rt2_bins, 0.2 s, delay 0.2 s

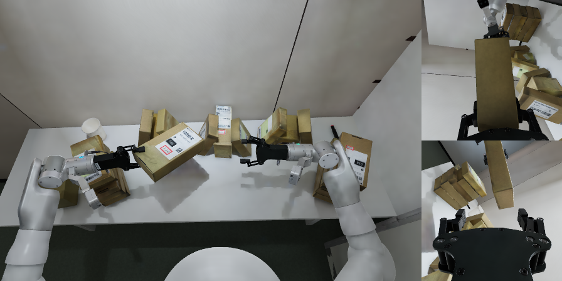R 468 -77 326, 2 100 0, 47 -1 88, 70. L 430 250 370, 24 -97 -9, -25 3 -97, 48. Camera 105 -3 1030, 50 5 -87, 2 -100 -4

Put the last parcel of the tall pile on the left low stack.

0 128 128 128 128 128 128 1 131 149 129 131 107 144 246
